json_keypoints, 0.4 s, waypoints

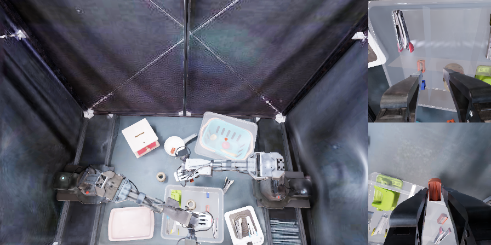R 30 -37 90, 1 -6 -100, 38 -92 6, 18. L -165 -75 110, 1 -26 -97, 4 97 -26, 30. Camera -222 1 1250, 44 0 -90, 2 -100 1
{"right": {"points": [29.5, -30.5, 209.6, 23.0, -19.9, 88.8, 37.4, -54.9, 90.9]}, "left": {"points": [-166.1, -44.1, 225.6, -164.3, -50.7, 103.2, -166.2, -99.1, 116.0]}}

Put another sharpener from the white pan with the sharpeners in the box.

{"right": {"points": [-65.3, -116.7, 209.4, -65.5, -130.7, 89.8, -65.8, -150.3, 93.8]}, "left": {"points": [-66.3, 80.5, 222.0, -67.5, 92.6, 100.0, -62.1, 43.4, 105.3]}}
